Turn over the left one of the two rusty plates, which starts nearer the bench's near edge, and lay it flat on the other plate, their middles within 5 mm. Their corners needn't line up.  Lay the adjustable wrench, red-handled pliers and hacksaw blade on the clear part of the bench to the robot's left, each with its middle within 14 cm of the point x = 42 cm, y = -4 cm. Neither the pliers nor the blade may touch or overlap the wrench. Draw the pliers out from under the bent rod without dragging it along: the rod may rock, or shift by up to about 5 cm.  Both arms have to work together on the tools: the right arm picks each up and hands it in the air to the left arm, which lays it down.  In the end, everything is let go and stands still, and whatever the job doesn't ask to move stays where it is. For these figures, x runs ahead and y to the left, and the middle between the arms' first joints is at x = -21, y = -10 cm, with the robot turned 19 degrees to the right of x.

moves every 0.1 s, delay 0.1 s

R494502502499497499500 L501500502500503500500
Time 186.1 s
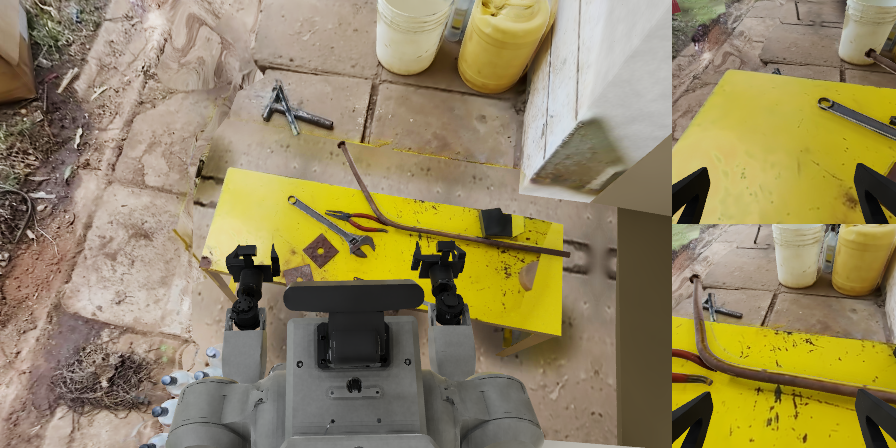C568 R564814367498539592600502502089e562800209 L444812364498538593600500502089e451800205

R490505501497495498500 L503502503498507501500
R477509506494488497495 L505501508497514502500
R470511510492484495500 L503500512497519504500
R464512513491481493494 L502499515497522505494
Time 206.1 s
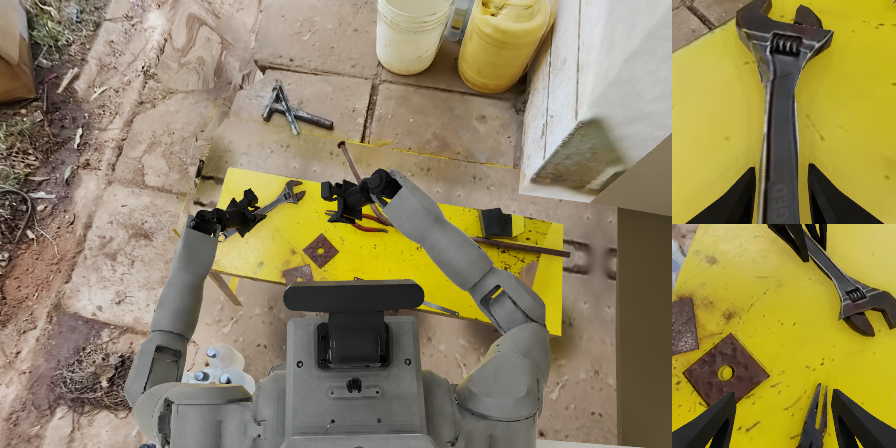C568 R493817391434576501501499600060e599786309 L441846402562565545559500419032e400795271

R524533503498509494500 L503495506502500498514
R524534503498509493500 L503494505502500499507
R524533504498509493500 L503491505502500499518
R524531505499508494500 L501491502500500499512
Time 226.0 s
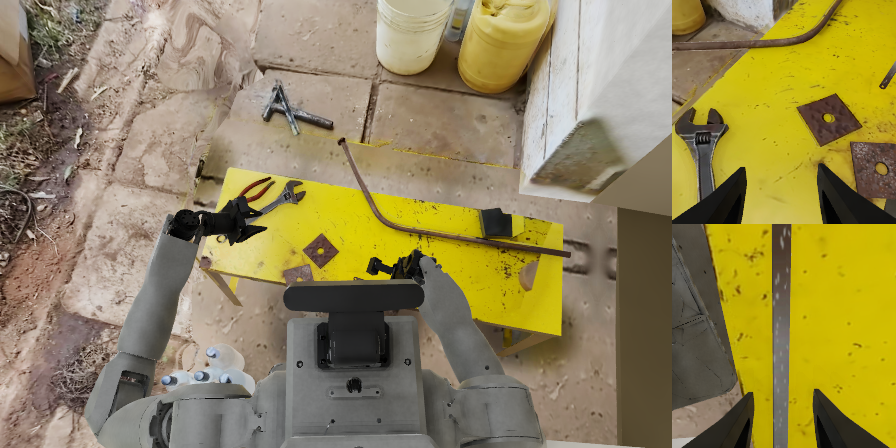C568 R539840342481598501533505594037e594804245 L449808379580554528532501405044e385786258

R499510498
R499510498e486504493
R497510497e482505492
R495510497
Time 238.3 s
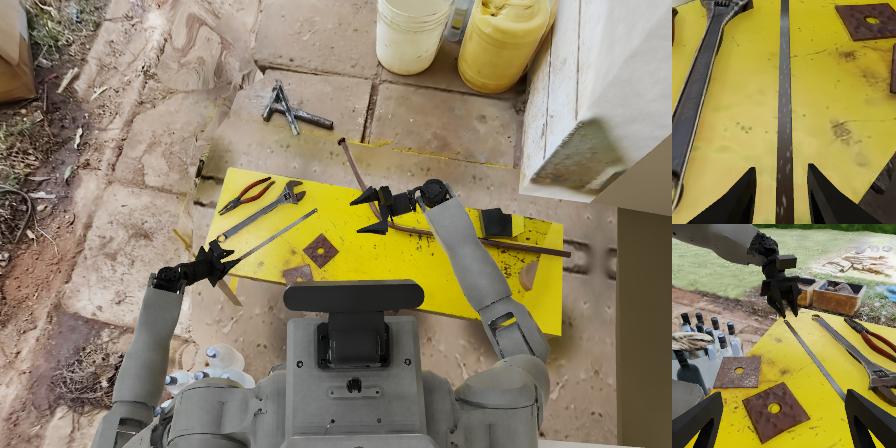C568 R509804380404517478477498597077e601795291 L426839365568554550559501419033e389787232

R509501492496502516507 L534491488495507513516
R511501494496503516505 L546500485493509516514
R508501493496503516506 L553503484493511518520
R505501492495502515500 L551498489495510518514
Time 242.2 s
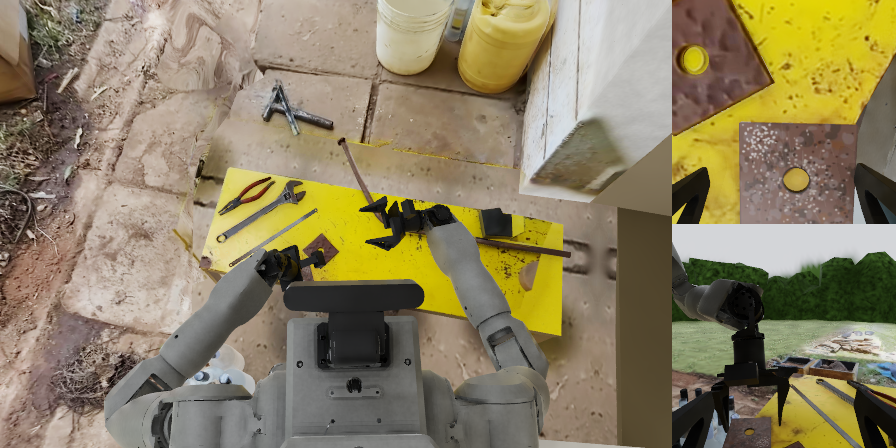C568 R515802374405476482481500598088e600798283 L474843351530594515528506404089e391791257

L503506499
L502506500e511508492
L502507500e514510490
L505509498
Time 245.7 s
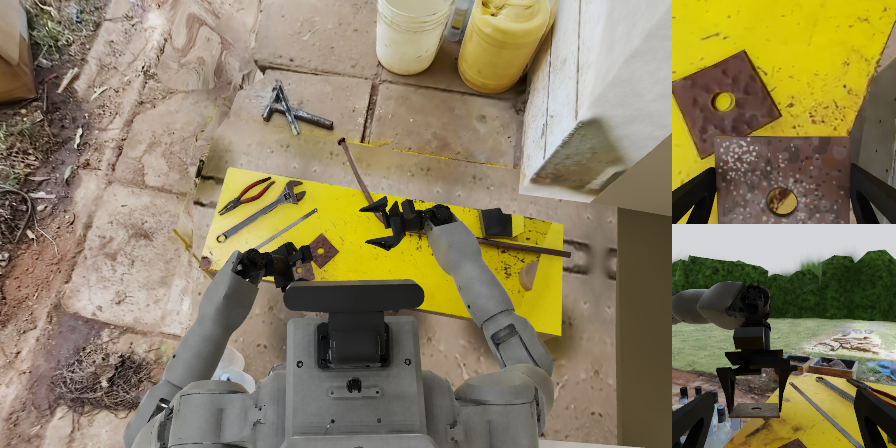C568 R515803374404477482481499598088e603796284 L476833355564574520526503404080e403798243

Re507496502 L504479509505500477490
Re508495503 L505479509505501476490
R499501500 L506478508504501476490
R498500501 L506479507504501476490
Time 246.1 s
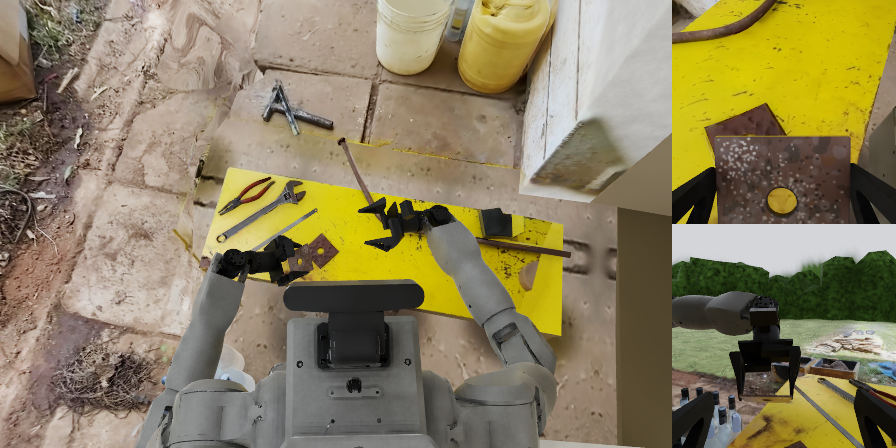C568 R514803374405477481481500598088e604796285 L476826359582552524527502404080e409801240

R488502498 L504478509505501477490
R480505496 L504477509505501476490
R471507494 L505477509505501476490
R466508493 L504476512505500476490
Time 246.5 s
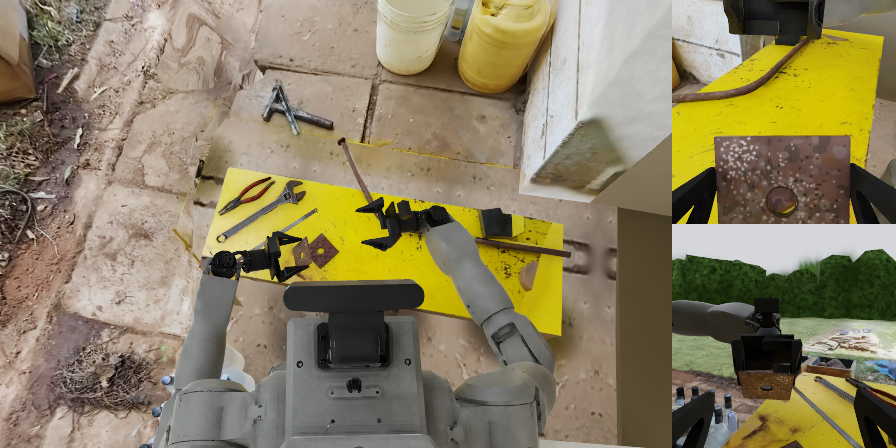C568 R511804374404477482482500598088e603796285 L477818361595521525525499403080e417804240

R465508494 L504475512505501476490
R467507495 L503475512506501476490
R468507495 L503476512506500477490
R468507495 L503476512505500478490
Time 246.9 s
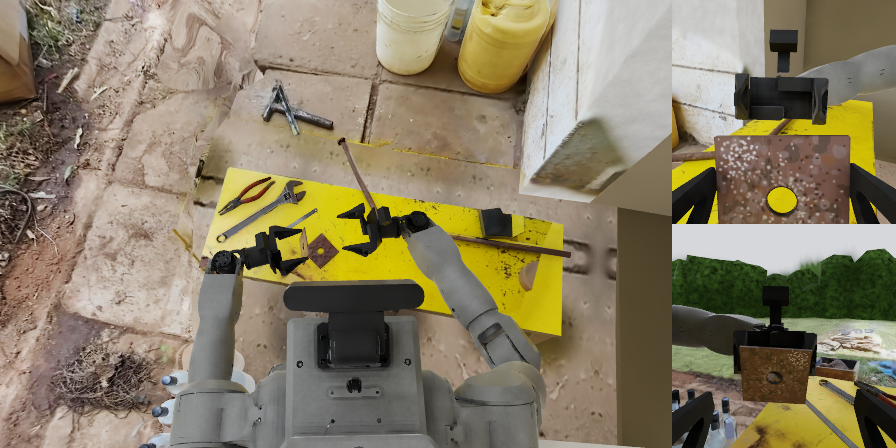C568 R498808371404477482482500598088e596799285 L477810365596488524524498403080e427807244

R468507495 L503481509504500484490
R468506495 L502486507503500489490
R476504496499500500500 L500490503502500494490e496499505
R483502497 L499494502e489498503
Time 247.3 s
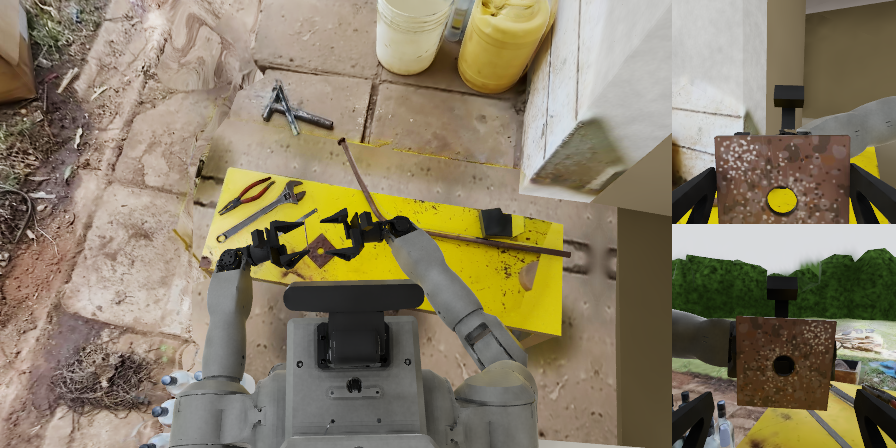C568 R487811369404477482482500598088e590801285 L478804367592467523523498403080e434809248

R492501499 L497497501
R497500500 L498497501
L499495502
L500495502
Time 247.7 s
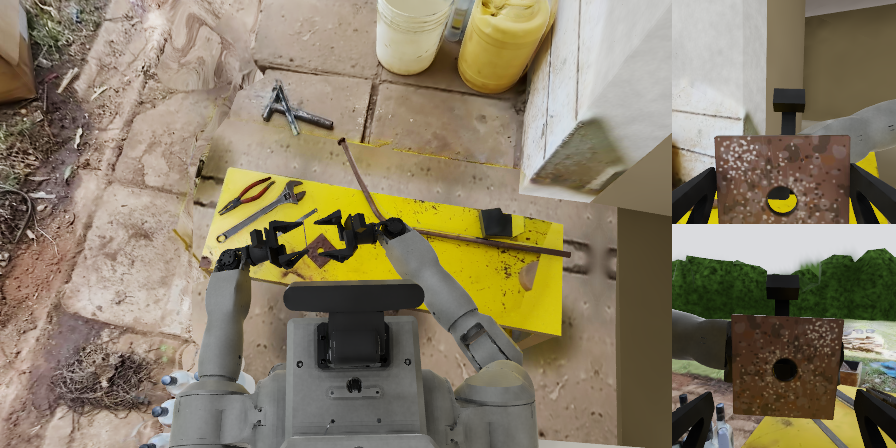C568 R484811368404477482482500598088e588802285 L478804367592467522523498403080e431808248

L500496501
L500497501
L500497500
L501497500
L501497501
L500497501
L500497501
L500497500
L500497500
L501497500
L501497500
L500497500
L500498500
L501498500
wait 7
R498500500
R495500500
R490500500499500500500
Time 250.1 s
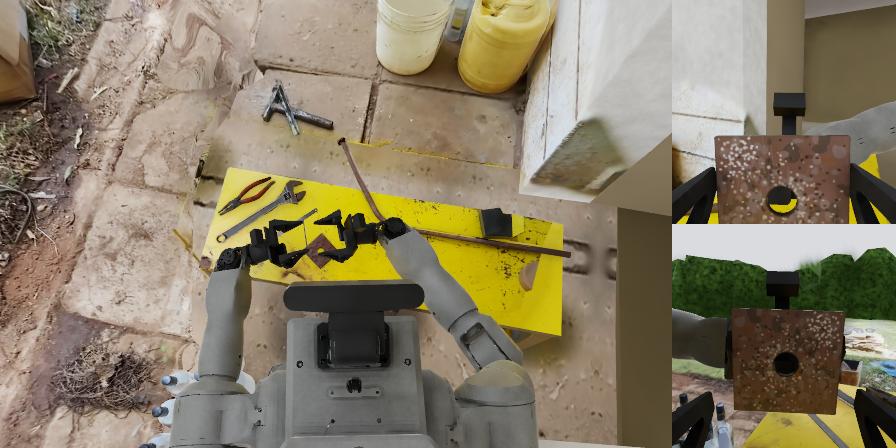C568 R484811369404477482482500598088e588802285 L478804367592467522523498403080e431808248

R486499499498500500500
R485500498
R486500497
R489500498
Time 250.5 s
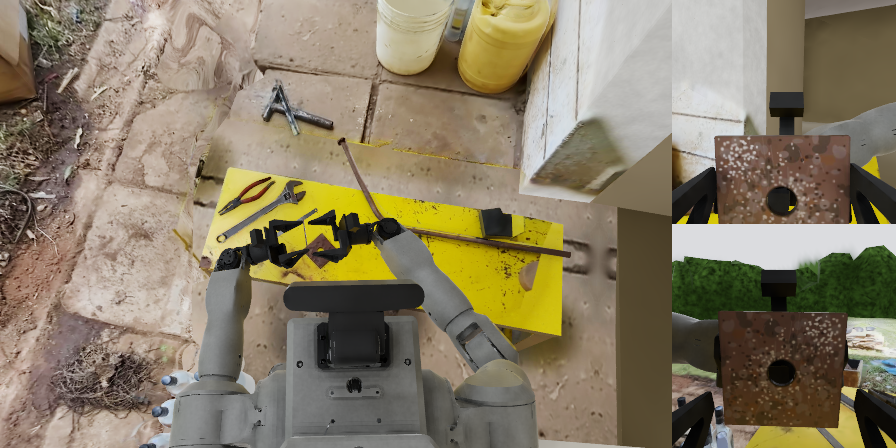C568 R479811368404477483482502598088e585802286 L478803367592467522523498403080e431808248

R490500499
R494500499
R496500499
R498500499499500500476
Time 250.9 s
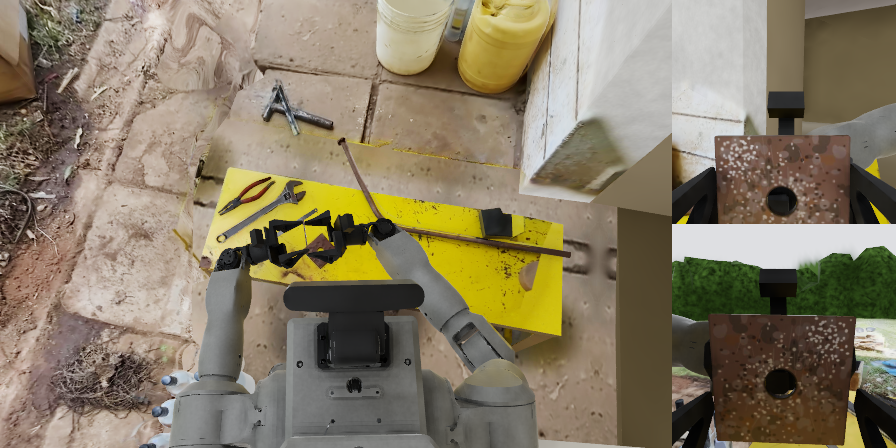C568 R476811368404477483482502598088e584803286 L478803367592467522523498403080e431808248

R499500499499500500476
R499500500500500500485
R499501500500500500485
R499501500499500500485
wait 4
L500500500500500500505
hold
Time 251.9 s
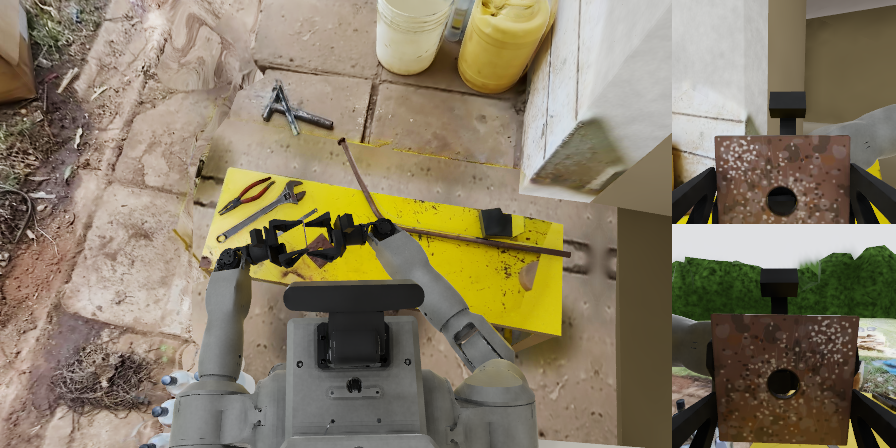C568 R476811368404477483482502598080e584803286 L478803368592467523523498403080e431808248

hold
hold
hold
L499500500500500500514
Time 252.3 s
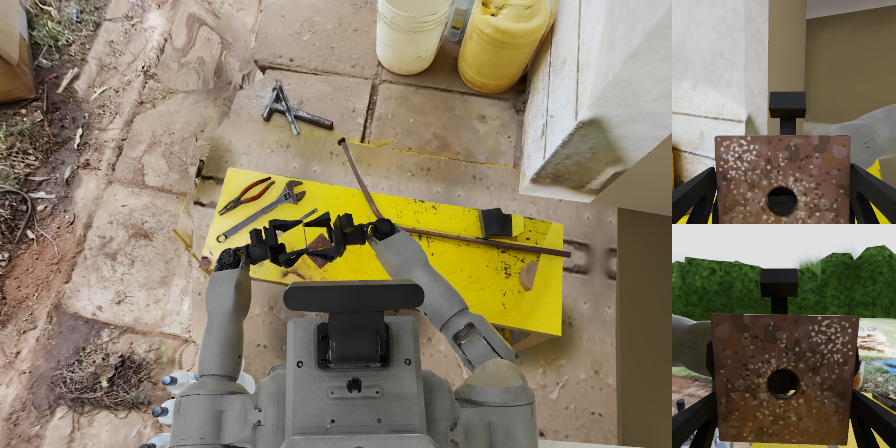C568 R476811368404477483482502598080e584803286 L478803368592467523523498403080e431808248

L498500500500500500509
R501500500501500499490 L491500498500500501508
R502497501 L484502497
R505499502504499494490 L473503496498499505500e473493492
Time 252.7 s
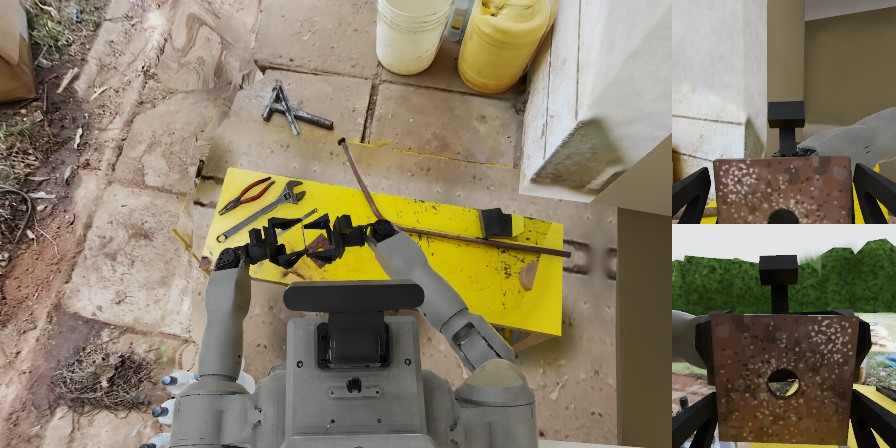C568 R475813367404479482481504598080e584802286 L477802368591466522523499403089e430808248

R508501503505498488490 L464506495497497509500e463490487
R514502506507498481490 L455508492494495516500
R518502510508498478490 L451508492493493521500
R519502509509497477490 L452507489492492523500
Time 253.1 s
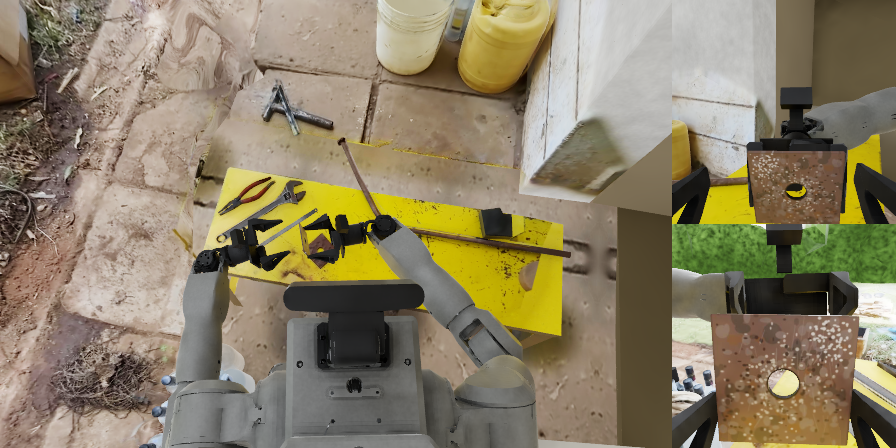C568 R478817368402504479479502598080e591799290 L460802366594483530530499405089e416803242

R517501509509497478490 L452507489492492523500
R516502509509497478490 L454507488492493523500
R516503507508497477490 L455508489492493522500
R515503508508497477490 L466506491494495516500
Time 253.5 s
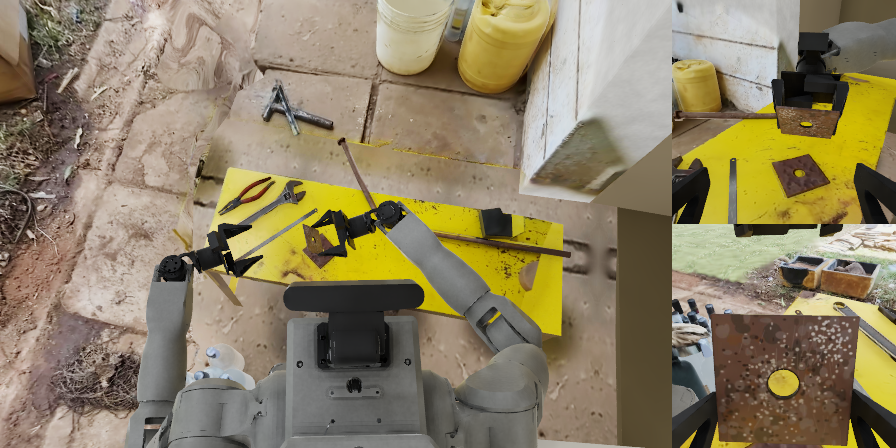C568 R483821370409534477475500597080e599793297 L444803363591511540540500408089e403797234

R515503509509496478490 L476506493495497511500
R516506510509496478490 L490507496497498506500
R516509509508497478490 L497505498498499503500
R515511509508497477490e503487519 L499505498
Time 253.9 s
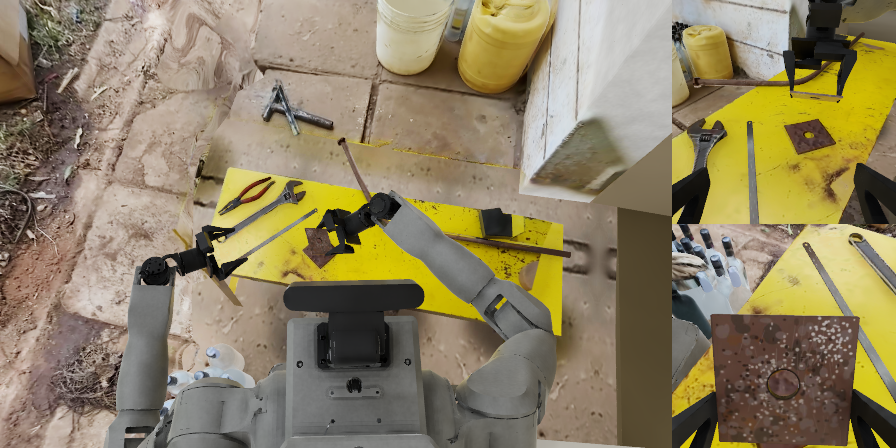C568 R488826372426564479471498596080e603787305 L436803361587524543544502410089e395791230

R515512509508496477490 L498505499
R513513508508496478490 L498504499
R511511509508496479490 L498504499
R511509509508497479490 L499505499
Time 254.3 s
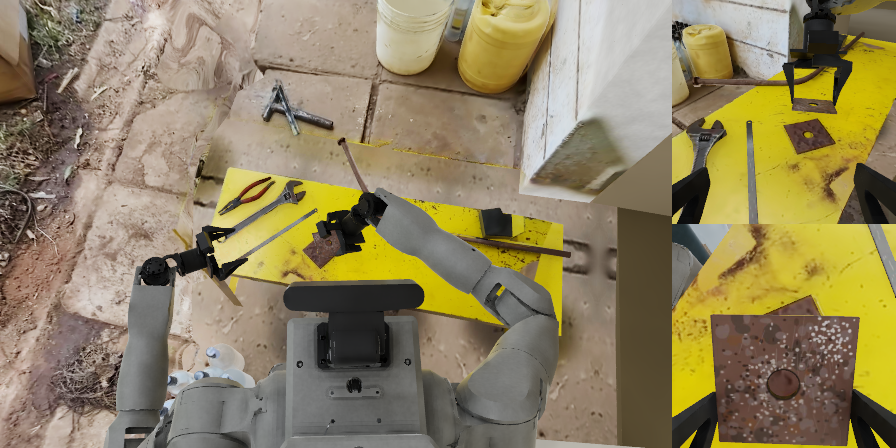C568 R496836373456589484465499594080e603781313 L436803361587524543544502410089e395791230

R510508510507497479490 L498505499
R507504510506497485490 L498504499
R503500510504498491490 L498505499
R502498507502500496490 L499505499
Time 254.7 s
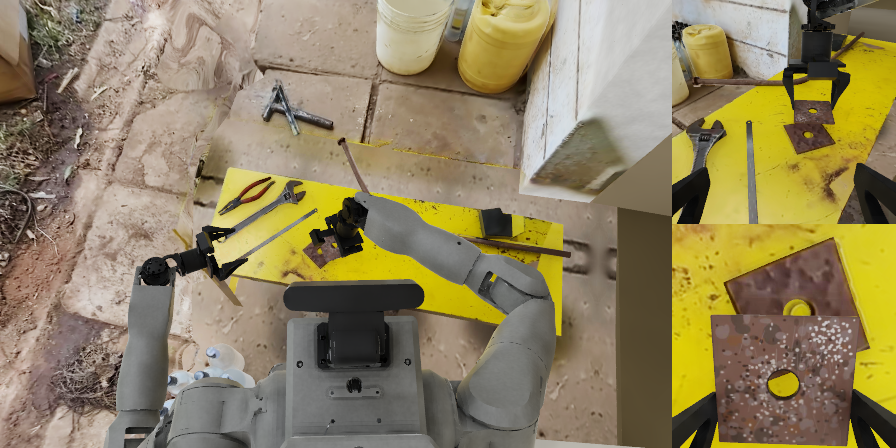C568 R498840375477597490462501592080e600778319 L436803361587524543544502410089e395791230

R502497504 L498505499
R501497502 L498504499
R501497502 L498504499
R501498502 L498504499
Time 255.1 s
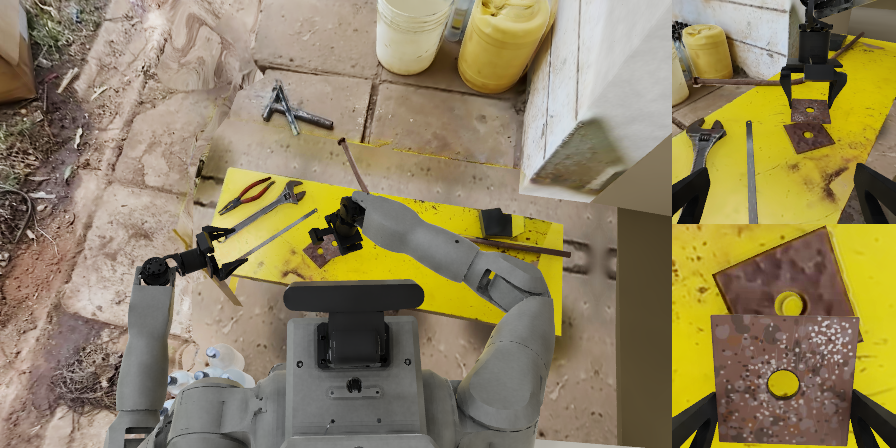C568 R499840376479597491462500593080e600777321 L436803361587525543544501410089e395791230

R501497502 L498505500
R501497502 L498505500
R500497501 L499504500
R501497502 L499503500
R501498502 L499503500
R501498502 L499502500
R501497502
R501497501
R501498501
R500498502
R500498502
R501498502
R501498501
hold
R500499501
R500498501
R501498501
R501498501
R501499501
R500499501
R496499500
R494500499
R488502497
R483504495
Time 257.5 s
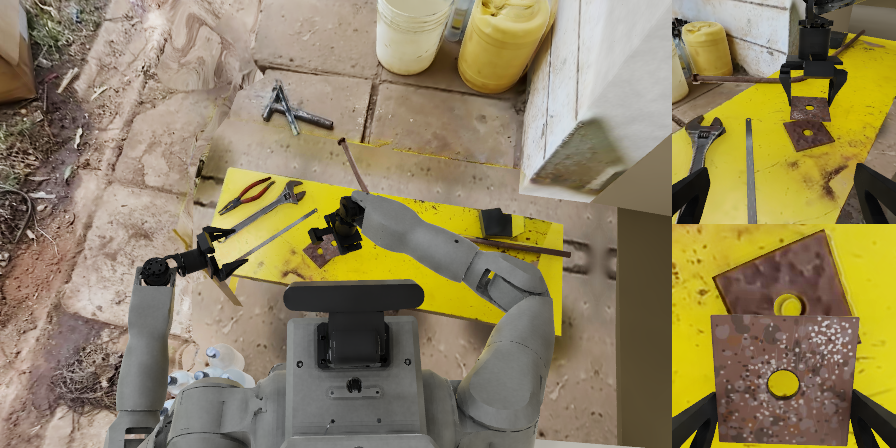C568 R498840376479597491462500593080e599777321 L436804361587525543544501410089e395791229

R481505493
R481505493
R484507493
R485507495
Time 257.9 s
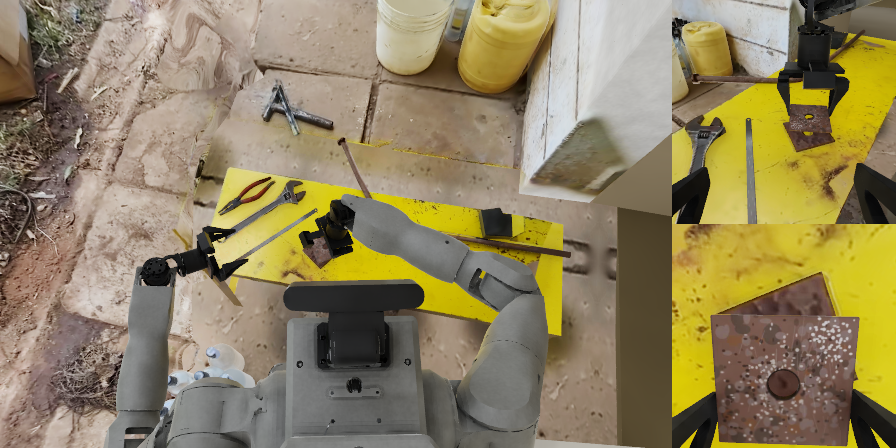C568 R492841374479597491462500592080e595779322 L436804361587525543544501410089e395791229

R490508496
R495510497
R499510497
R501508498
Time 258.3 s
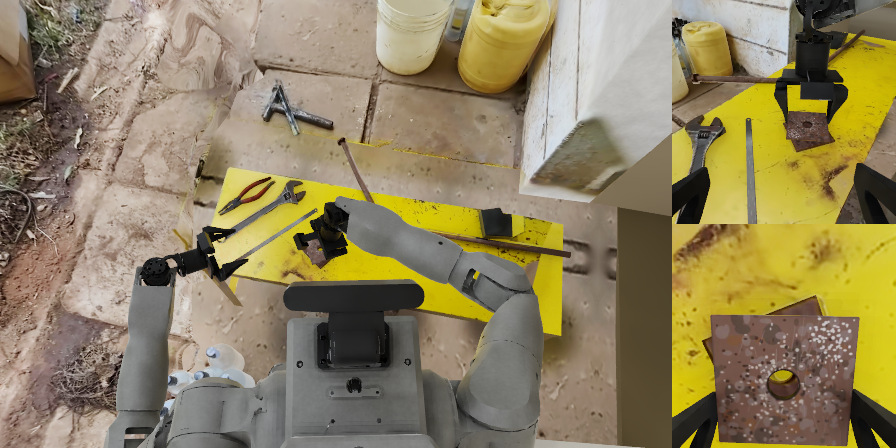C568 R489843373479597492462500593080e592780322 L436804361587525543544501410089e395791229

R500505498
R499503498e497505496
R498502498
R498502497
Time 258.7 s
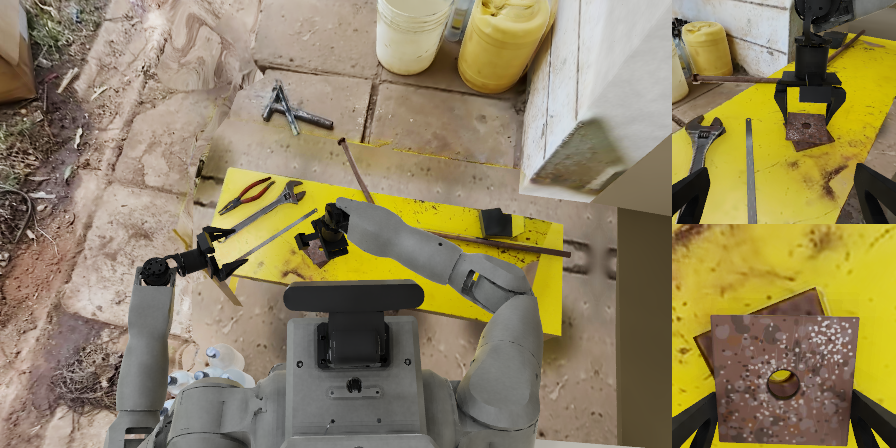C568 R489845374480598493463499593080e592781321 L436804361587525543544501410089e395791229

R498502496
R499501497
R499501497
R499501498
R499501498
R499501498
R499501498
R499501498
R499501498
hold
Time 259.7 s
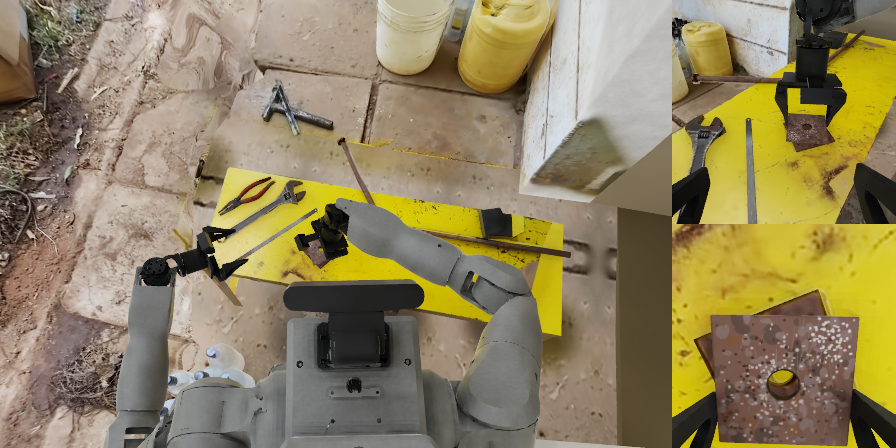C568 R489845374480598492462500593080e591781320 L436804361587525543544501410089e395791229

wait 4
R499500499
R499500498
R499500498
hold
hold
hold
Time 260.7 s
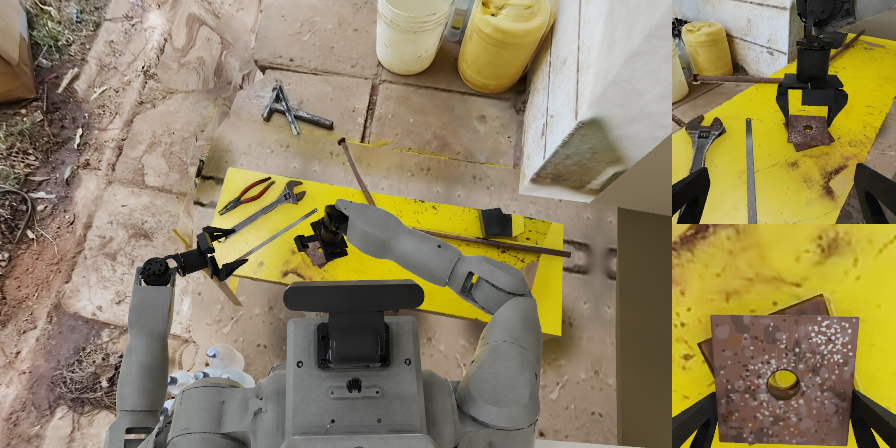C568 R489845373480598492462500593080e591781320 L436804361587525543544501410089e395791229

hold
hold
hold
R501500500500500500504
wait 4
